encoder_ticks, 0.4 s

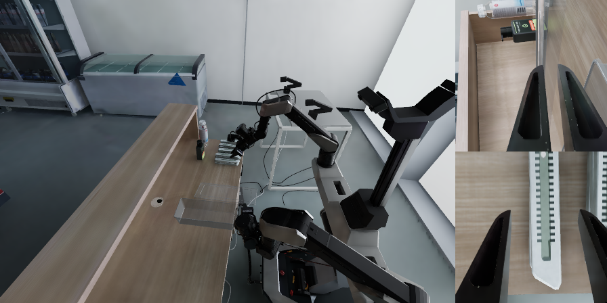R joints -9 138 -61 -35 5 -4, 495 -407 81, 64 -3 -76, -6 -100 -1, 37. L joints -27 157 -70 -74 -52 108, 404 -20 113, 16 -97 -18, -3 18 -98, 7. Camera 422 538 864, 8 -78 -62, -99 -11 0
1942,3615,1348,1655,2101,2001,37,1744,3835,1256,1211,1459,3280,7

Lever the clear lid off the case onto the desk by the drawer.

1933,3625,1323,1667,2113,1991,36,1689,3925,1122,1230,1505,3260,0
